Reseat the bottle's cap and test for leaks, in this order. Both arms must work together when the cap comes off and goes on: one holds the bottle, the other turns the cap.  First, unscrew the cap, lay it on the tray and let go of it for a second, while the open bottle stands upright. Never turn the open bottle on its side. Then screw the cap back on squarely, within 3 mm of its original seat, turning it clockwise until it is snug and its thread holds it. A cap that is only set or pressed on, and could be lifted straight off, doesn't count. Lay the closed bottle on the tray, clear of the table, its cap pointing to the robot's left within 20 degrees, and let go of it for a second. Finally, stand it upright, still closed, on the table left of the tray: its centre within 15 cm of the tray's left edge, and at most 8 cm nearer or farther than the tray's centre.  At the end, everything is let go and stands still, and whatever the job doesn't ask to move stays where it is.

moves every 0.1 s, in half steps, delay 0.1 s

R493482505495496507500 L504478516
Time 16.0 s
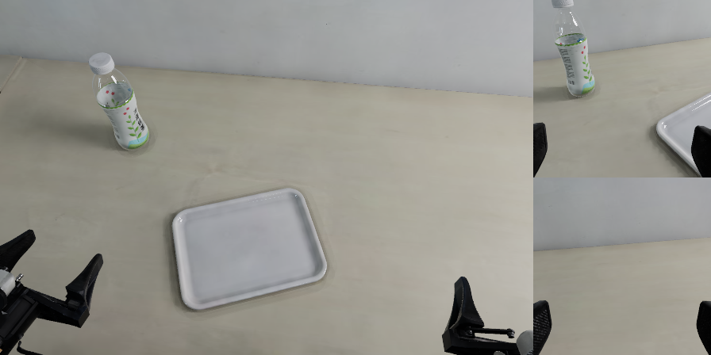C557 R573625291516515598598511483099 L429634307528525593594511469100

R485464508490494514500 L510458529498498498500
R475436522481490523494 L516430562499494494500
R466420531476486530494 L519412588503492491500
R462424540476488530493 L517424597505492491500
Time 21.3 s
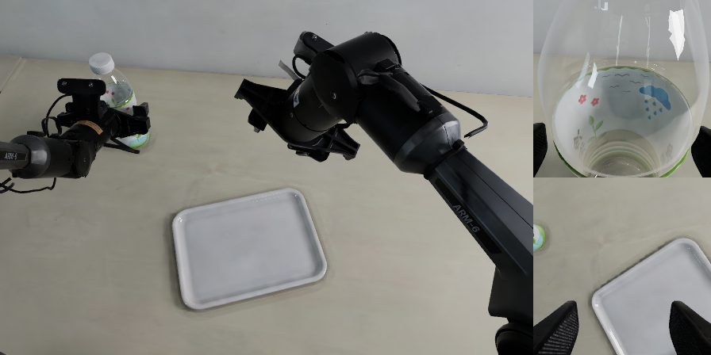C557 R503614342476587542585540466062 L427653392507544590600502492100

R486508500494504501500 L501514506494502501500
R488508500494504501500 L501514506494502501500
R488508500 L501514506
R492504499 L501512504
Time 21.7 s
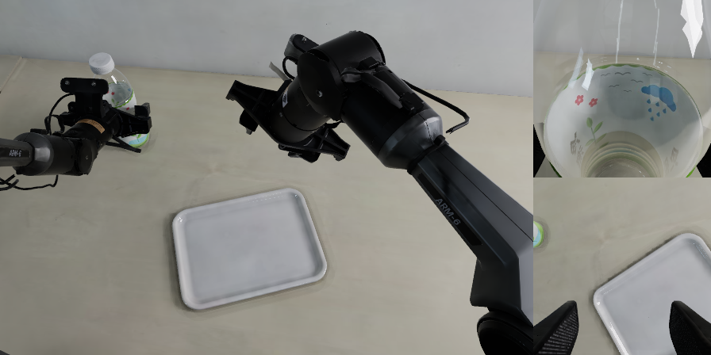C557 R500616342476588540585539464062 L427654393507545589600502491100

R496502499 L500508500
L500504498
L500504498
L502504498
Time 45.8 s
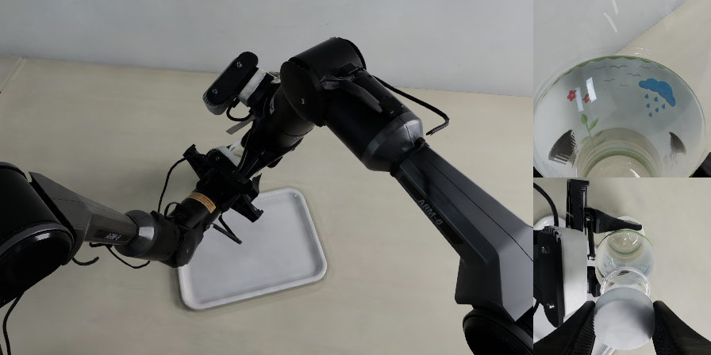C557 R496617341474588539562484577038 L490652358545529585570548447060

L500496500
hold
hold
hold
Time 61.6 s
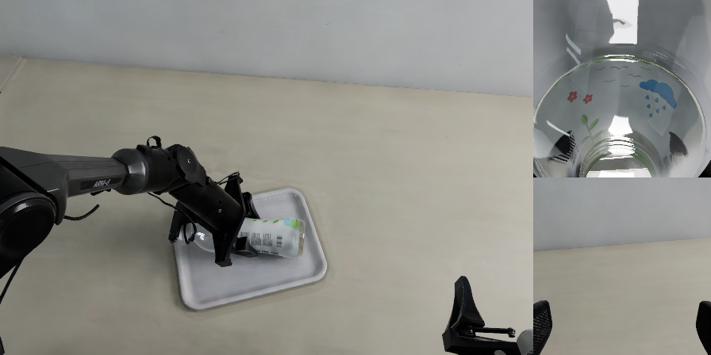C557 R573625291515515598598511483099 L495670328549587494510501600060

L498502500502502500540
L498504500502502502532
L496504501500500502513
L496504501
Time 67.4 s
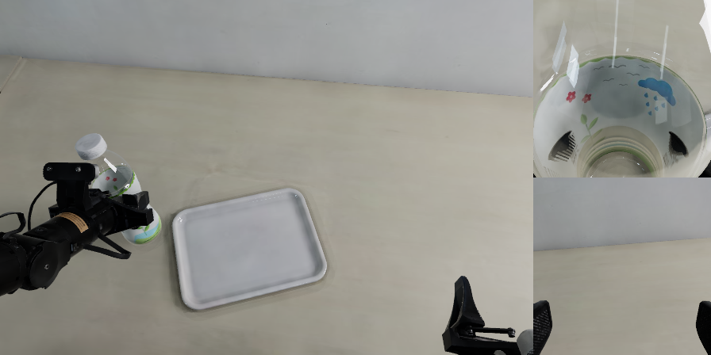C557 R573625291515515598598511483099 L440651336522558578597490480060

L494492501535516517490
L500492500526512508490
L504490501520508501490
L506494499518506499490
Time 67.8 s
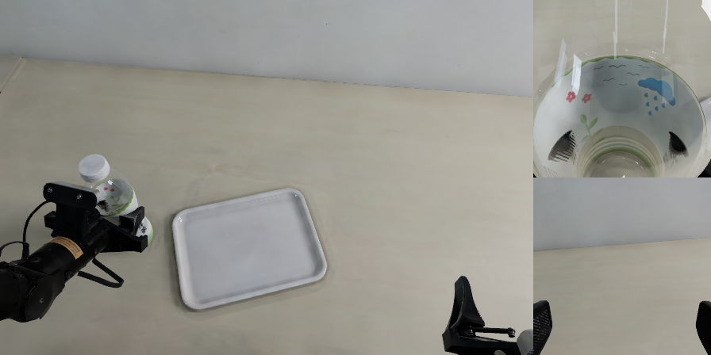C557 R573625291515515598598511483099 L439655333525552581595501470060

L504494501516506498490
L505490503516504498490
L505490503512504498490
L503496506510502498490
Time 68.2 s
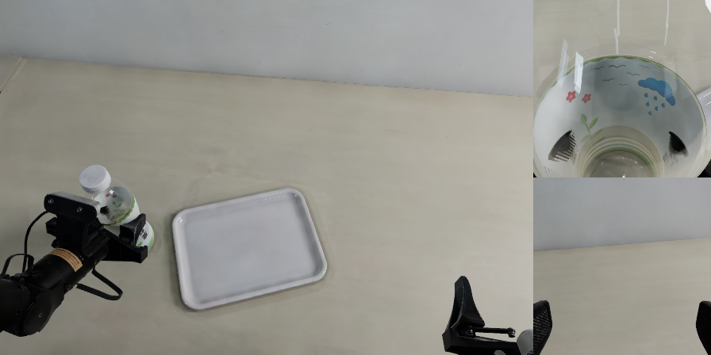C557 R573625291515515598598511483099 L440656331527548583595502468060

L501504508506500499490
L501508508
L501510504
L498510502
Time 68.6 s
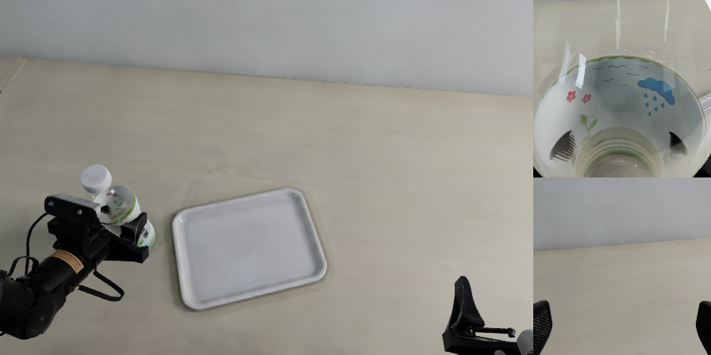C557 R573625291515515598598511483099 L440656332528545585594502467060

L498510500
L498510498
L498508498
L496510499
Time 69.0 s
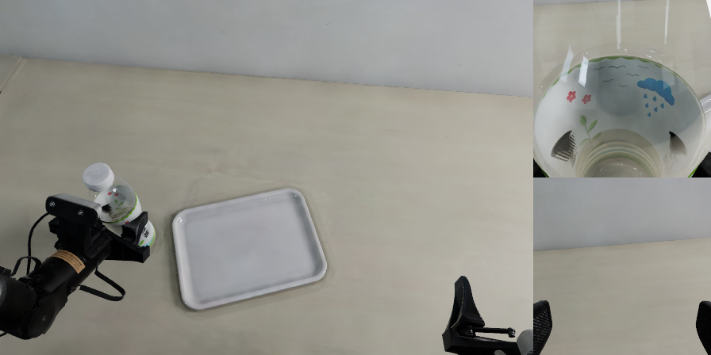C557 R573625291515515598598511483099 L440656333529544585594502467060

L496510499
L496508499
L495508497
L495508497
L497508496496500501540
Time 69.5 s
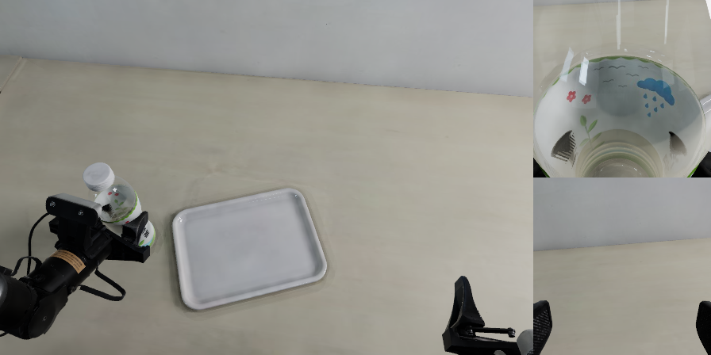C557 R573625291515515598598511483099 L440656333529544585594502467060

L497508496498500500540
L498506498498500500532
L503490504504500499513
L503486508506500497500
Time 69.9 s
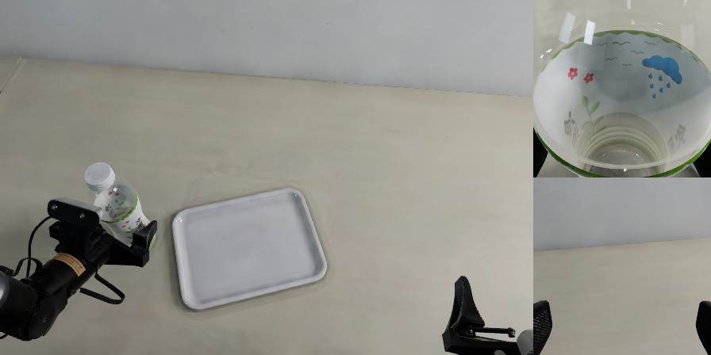C557 R573625291515515598598511483099 L440659331527548583595502468098

L505486507506502497500
L503488508506500497500
L499474494
L493460481
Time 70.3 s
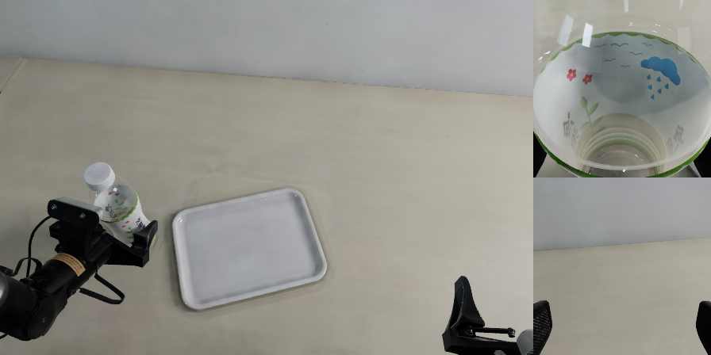C557 R573625291515515598598511483099 L440657332528546584594502467099

L486450460
L479450442
L476450435493500505500
L474450433491500505500
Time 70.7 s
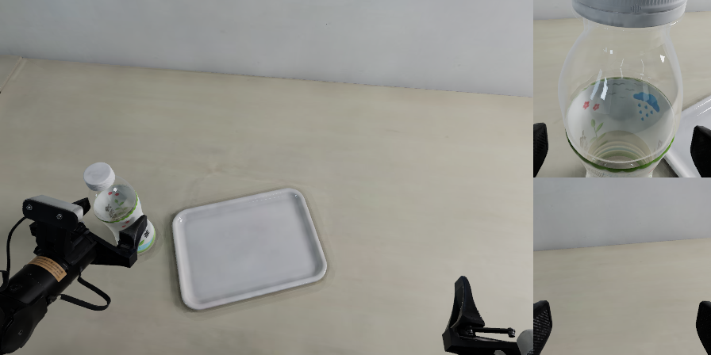C557 R573625291515515598598511483099 L438645325529542586595502467099

L474448435491498505500
L475440441492498503500
L482462460494498503500
L491484479
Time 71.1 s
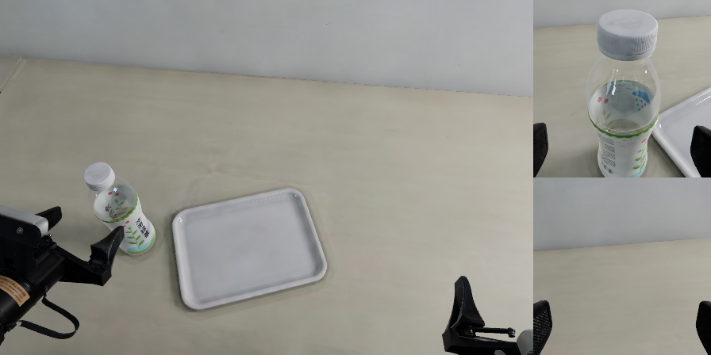C557 R573625291515515598598511483099 L434634316526543586595504469099

L499498494
hold
L502496500
L502496500
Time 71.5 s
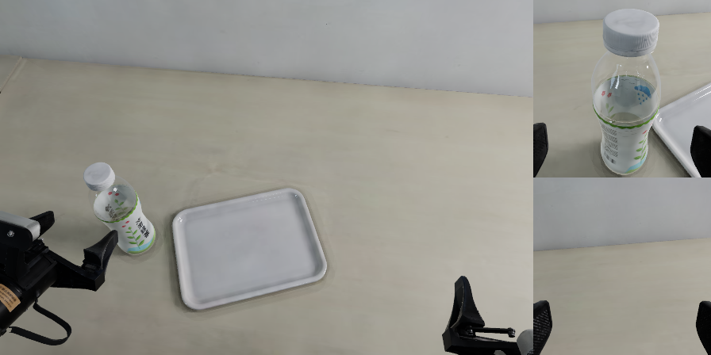C557 R573625291515515598598511483099 L433635315526544586595503470099

hold
hold
hold
hold
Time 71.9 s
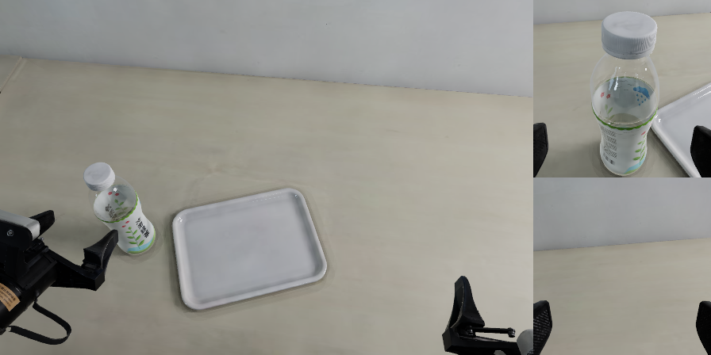C557 R573625291515515598598511483099 L433634315526544586595503469099

hold
hold
hold
hold
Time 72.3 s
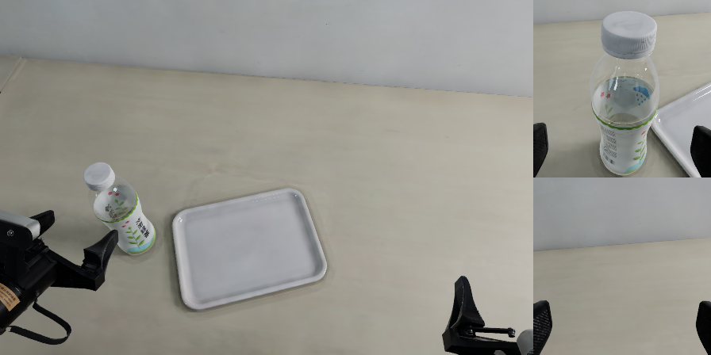C557 R573625291515515598598511483099 L433634315526545586595503469099

hold
hold
hold
hold
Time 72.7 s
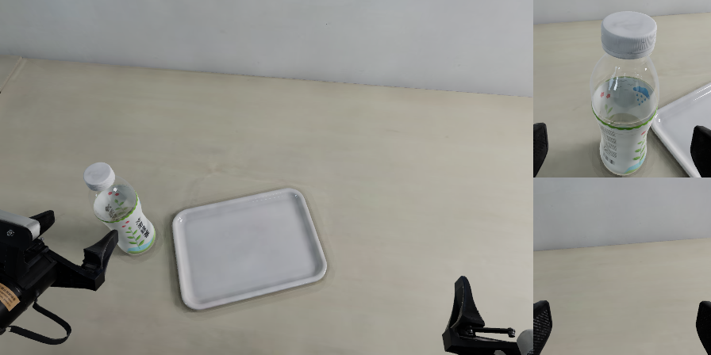C557 R573625291515515598598511483099 L433634315526545586595503469099

hold
hold
hold
hold
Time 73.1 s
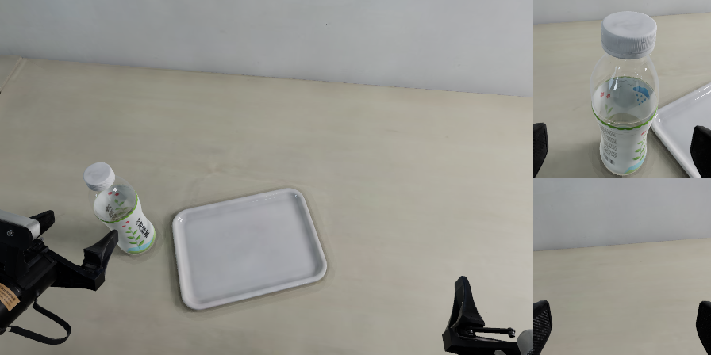C557 R573625291515515598598511483099 L433634315526545586595503469099

done
